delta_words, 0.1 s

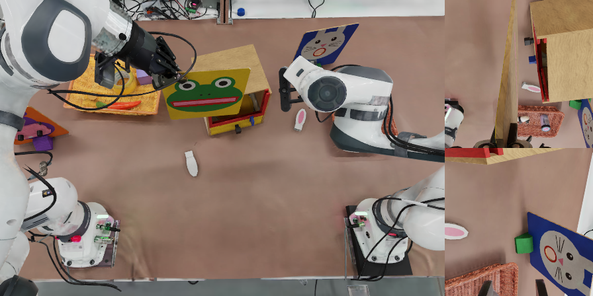R 274 716 495, 21 76 61, -13 -60 79, 39. L -102 529 384, 52 85 8, -12 -2 99, 5. Camera 1034, -1 94 35, 100 1 0

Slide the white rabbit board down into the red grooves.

R right 18 up 25 away 37 tipnear 6 cw 2 tipright 1 open 1 L left 9 down 14 near 26 tipnear 2 cw 2 close 5
